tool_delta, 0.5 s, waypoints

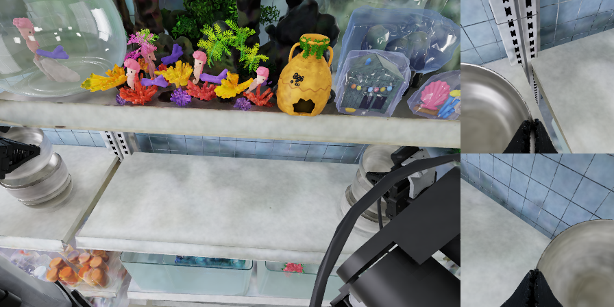R 310 367 327, -38 34 86, 84 -27 47, 2. L -430 357 380, 34 54 77, 91 2 -42, 6. Camera 555, 1 68 73, 100 -2 0

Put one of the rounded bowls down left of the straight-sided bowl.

R565355581508501482498 L500500500500500500494
